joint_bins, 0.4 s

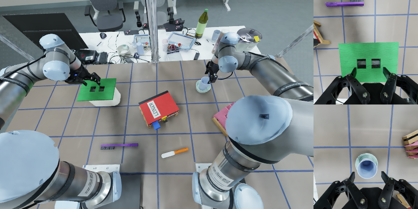R joints 78 -60 81 -112 -91 77, 690 -393 139, 0 0 -100, -100 -2 0, 87. L joints -74 -107 -88 -74 91 197, 617 417 222, 0 0 -100, 0 100 0, 88. Camera 181 -34 810, 42 3 -91, -2 -100 -5

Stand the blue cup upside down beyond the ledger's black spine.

128 128 128 128 128 128 255 128 128 128 128 128 128 255
